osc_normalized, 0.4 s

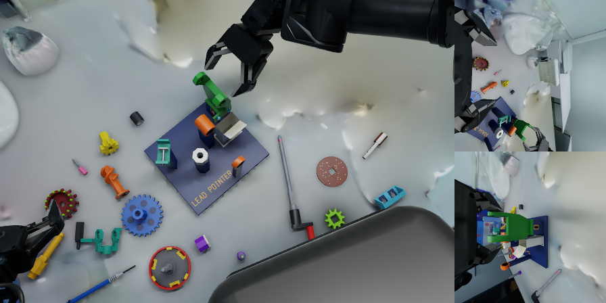R 482 -69 189, -25 66 -71, -94 -34 1, 76. L 355 332 284, 79 -21 -58, -27 -96 -1, 107. Camera 164 42 907, 23 -9 -97, -36 -93 0

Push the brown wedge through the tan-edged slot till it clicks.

[-0.082, -0.309, -0.009, -0.040, 0.091, -0.199, 0.26, 0.000, 0.000, 0.000, 0.000, 0.000, 0.000, -1.00]
